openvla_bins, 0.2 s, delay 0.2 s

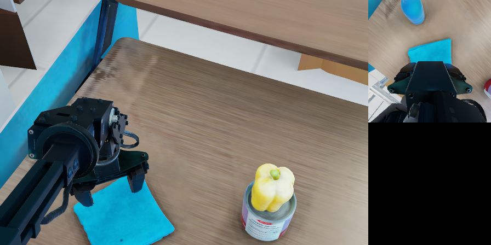R -93 82 582, -3 55 83, 94 -27 22, 49. Camera 572, 0 -64 -77

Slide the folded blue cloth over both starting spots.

128 126 127 130 129 127 255
